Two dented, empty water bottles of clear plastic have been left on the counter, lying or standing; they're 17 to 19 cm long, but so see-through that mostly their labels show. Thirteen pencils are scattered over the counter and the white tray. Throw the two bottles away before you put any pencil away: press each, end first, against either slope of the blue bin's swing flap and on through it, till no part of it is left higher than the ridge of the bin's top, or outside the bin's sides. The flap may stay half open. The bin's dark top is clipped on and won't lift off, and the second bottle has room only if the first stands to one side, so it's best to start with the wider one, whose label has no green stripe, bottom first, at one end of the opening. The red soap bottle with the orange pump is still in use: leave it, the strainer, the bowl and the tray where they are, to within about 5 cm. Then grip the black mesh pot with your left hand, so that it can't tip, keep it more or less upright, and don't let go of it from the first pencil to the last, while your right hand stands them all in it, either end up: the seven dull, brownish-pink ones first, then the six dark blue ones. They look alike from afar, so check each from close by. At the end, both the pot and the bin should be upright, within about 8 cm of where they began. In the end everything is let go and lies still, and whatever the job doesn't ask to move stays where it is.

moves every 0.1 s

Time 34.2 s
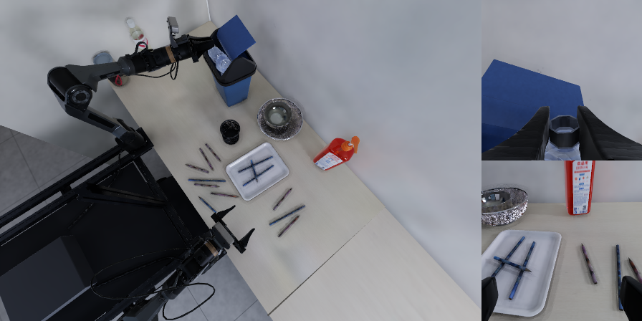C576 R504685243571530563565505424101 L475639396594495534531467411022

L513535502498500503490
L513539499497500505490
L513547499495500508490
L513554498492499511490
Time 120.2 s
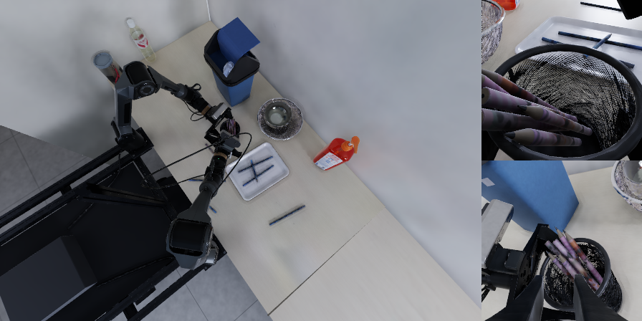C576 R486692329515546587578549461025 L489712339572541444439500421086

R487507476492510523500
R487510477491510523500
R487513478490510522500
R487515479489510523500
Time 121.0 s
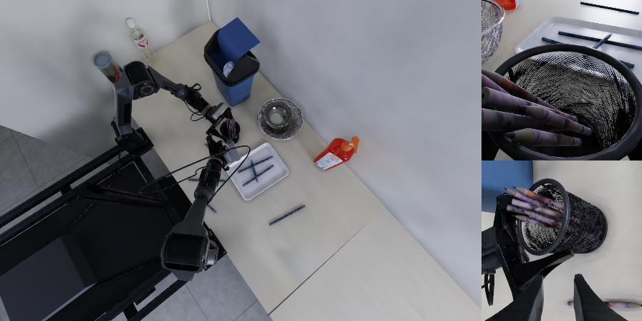C576 R480698318508567573535567434025 L489712339572541444439500421086

R490514488489512520500
R490513490489513519500
R491515490489514519500
R492517490488514519500
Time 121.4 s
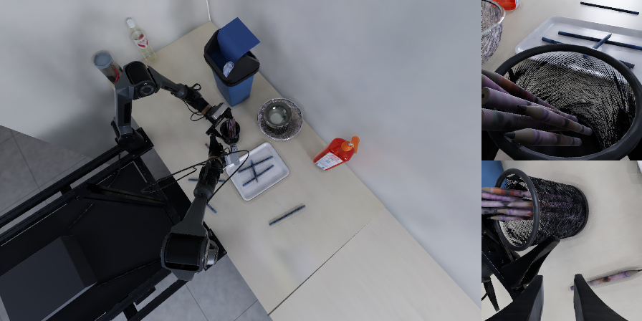C576 R478701316504575566509566425025 L489712339572541444439500421086

R492520490487513517500
R492520491486514517500
R493519491486516518500
R494519491486516517500
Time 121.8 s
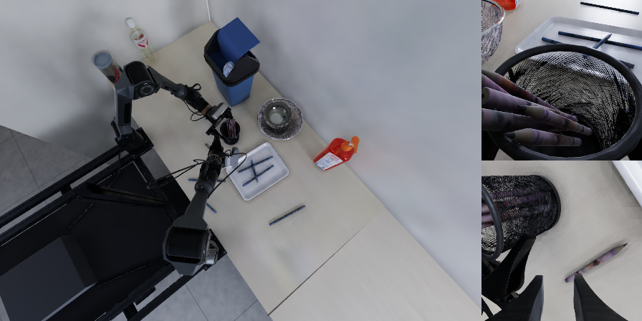C576 R475705315500583556485556418025 L489712339572541444439500421086

R495519490486515516500
R495519491485516516500
R496518491485517516500
R496518491485517516500
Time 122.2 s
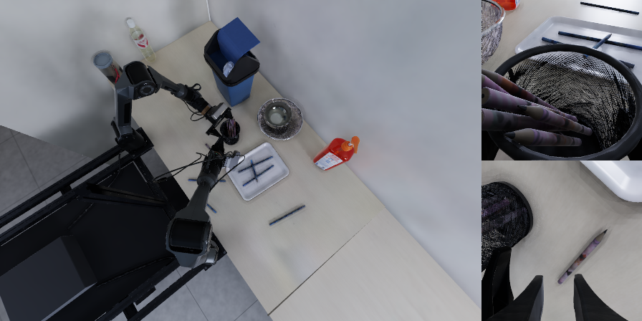C576 R474710314495589546462541417025 L489712339572541444439500421086

R496517491485517516500
R496516491485517515500
R496512492489512511500
R497511492489512510500
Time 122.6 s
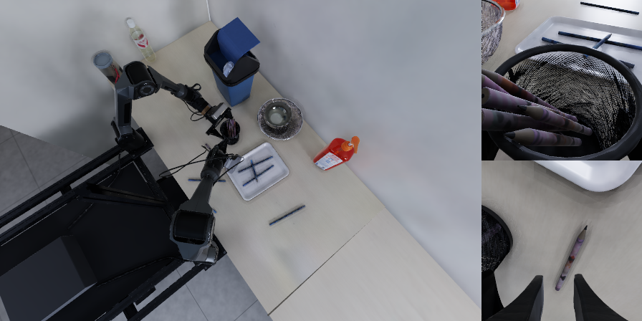C576 R474713313489592537444525421025 L489712339572541444439500421086

R497512492488513511500
R497510492489511510500
R497510492488512510500
R496510492488513511500
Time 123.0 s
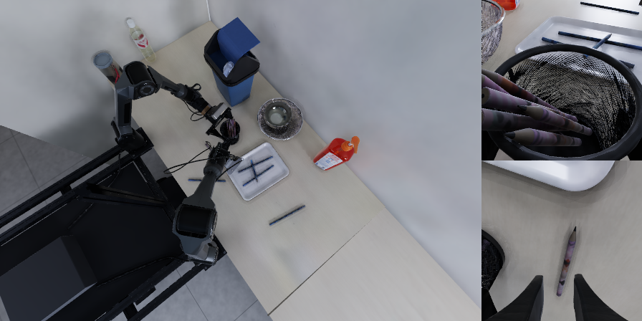C576 R474715313485594531433513427025 L489712339572541444439500421086

R497509493489512510500
R496508492490510509500
R497506492492506506500
R497505493494503504500
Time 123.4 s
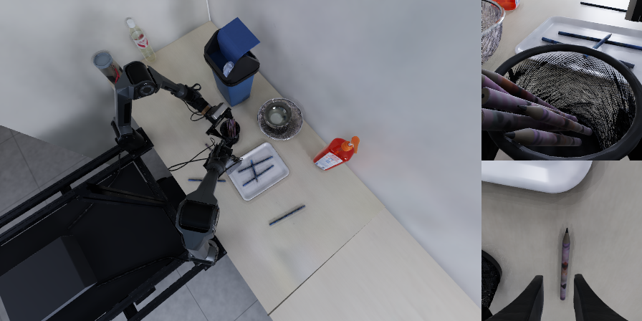C576 R474716313482595526425504434025 L489712339572541444439500421086

R497504493496501502500
R497504494496501502500
R497504494496501502500
R497504493497500502500
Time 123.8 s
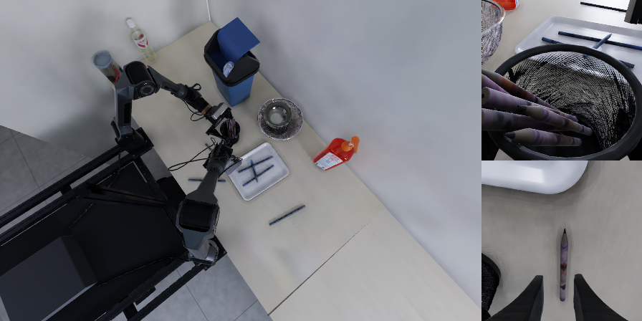C576 R473717312481595525424502435025 L489712339572541444439500421086

R498503494497500501500
R498502496
R499502496
R500502498
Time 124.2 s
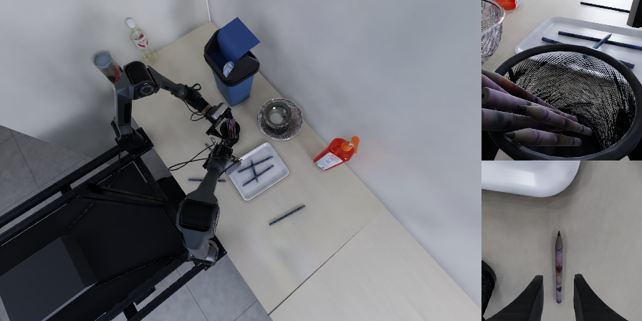C576 R473717312480595523424500435025 L489712339572541444439500421086

hold
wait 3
R499510501
R499520502
R499527503
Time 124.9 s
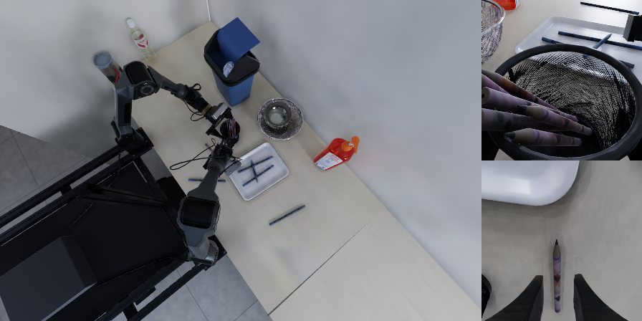C576 R473721311480596521424499435025 L489712339572541444439500421086

R499528504
R499520504502499500489
R499512503502499500489
R499505503502499500494
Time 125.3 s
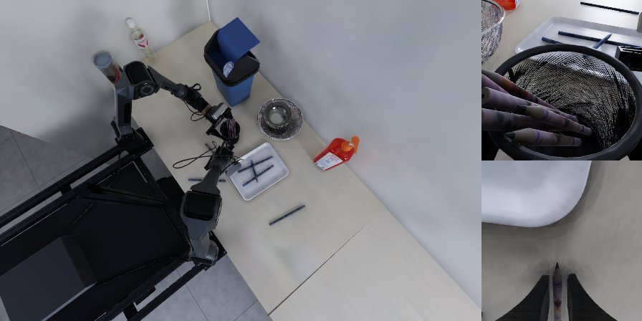C576 R473727312480596522424499435015 L489712339572541444439500421086

R499502502
R500502501
R500502501
R499502501
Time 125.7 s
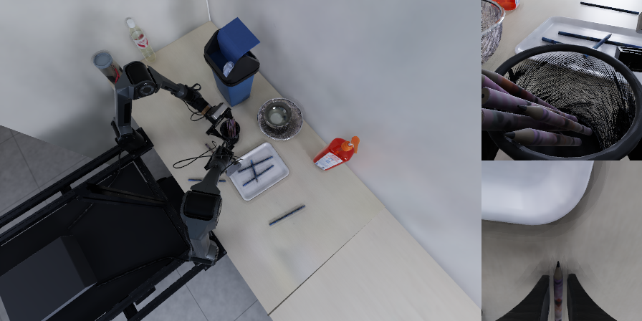C576 R473727312480595522424499435015 L489712339572541444439500421086

R499502500
R500502500500500500485
R500502499500500500485
R499502498499500500494
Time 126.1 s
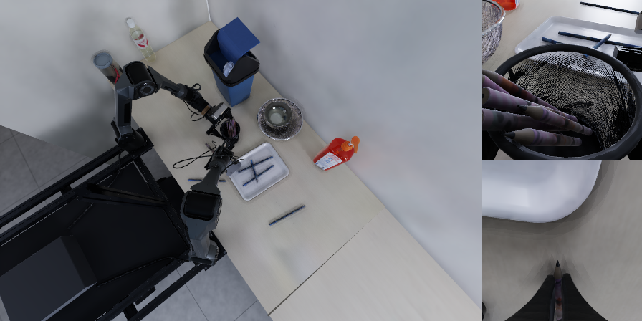C576 R473727313480595524424501435006 L489712339572541444439500421086

R499502497499500500494
R499502497499500500494
R499499498500498499494
R499497498502496498494
R500491499505490495494
R500485500508485492494
R502478502510481490494
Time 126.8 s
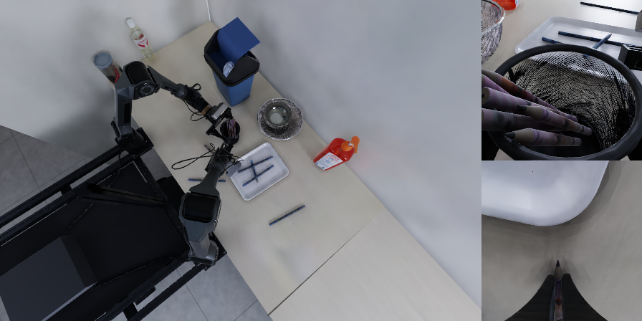C576 R473727311482595525431506428006 L489712339572541444439500421086

R503472506513479488494
R505468511515479487494
R505467513516479486494
R505467513515479485494
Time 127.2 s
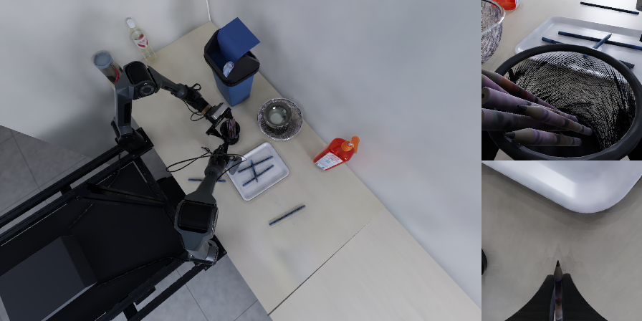C576 R473721312487594532450522416006 L489712339572541444439500421086

R506467513515479485494
R506466514515479485494
R506466514515480485494
R506466514515480484494
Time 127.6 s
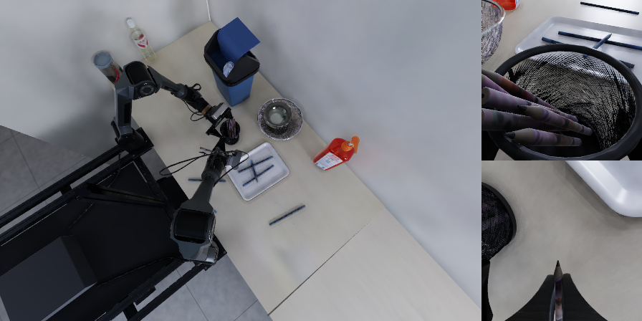C576 R475714314491591541473538411006 L489712339572541444439500421086

R507466514515480483494
R507465515514480483494
R507465515514480482494
R507464515514481482494
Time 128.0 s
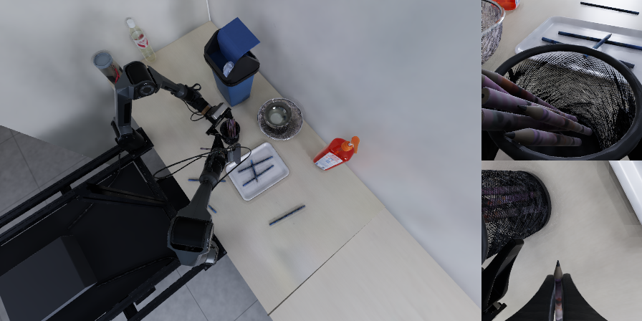C576 R477708316496587549499549413006 L489712339572541444439500421086

R507464516514481481494
R507464516514481481494
R507464516514481481494
R508463516514481480494
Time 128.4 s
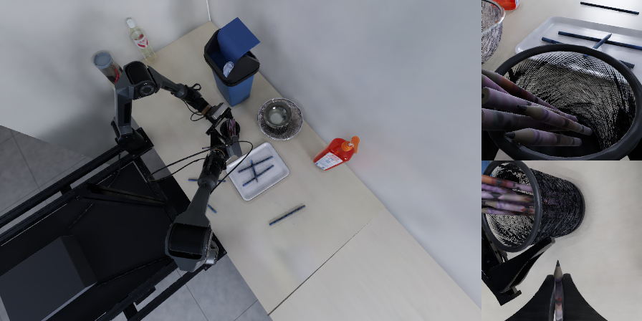C576 R479701319500582558527555421006 L489712339572541444439500421086

R508463516514482480494
R509463516513483479494
R510462516513484479494
R510462516513484478494
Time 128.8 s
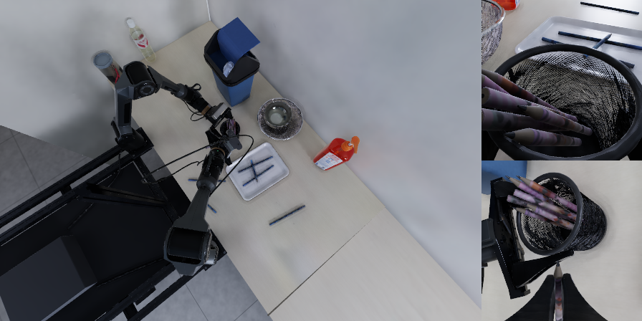C576 R481696322504576565551554433006 L489712339572541444439500421086

R510460518513484478494
R510459519513484477494
R510457519513485477494
R512456520514485477494
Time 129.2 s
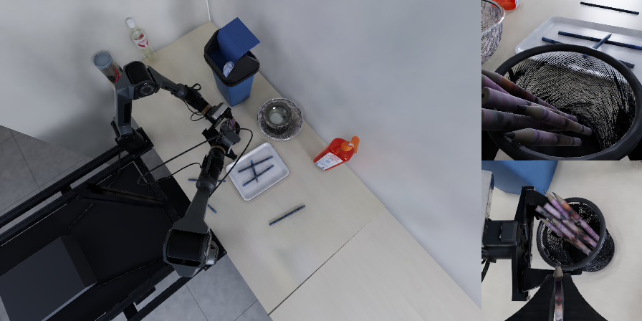C576 R482691325507571571573545449006 L489712339572541444439500421086

R512455521514486476494
R513455522514486476494
R513454522514487476494
R514456523513487475494
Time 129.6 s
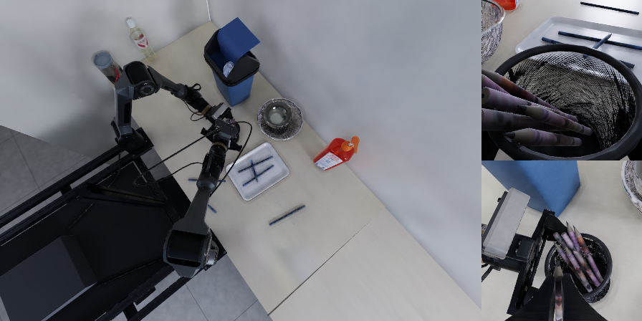C576 R485684330510562577590528466006 L489712339572541444439500421086

R514459523512488476494
R514468524510489477494
R513477524508489477494
R511491520507491482494
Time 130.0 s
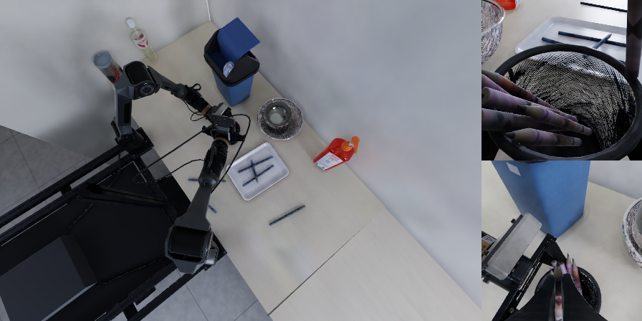C576 R488681336513556582598508480007 L489712339572541444439500421086

R509503517506493486494
R507513512506496492494
R504519508506497497494
R503512506505498499494
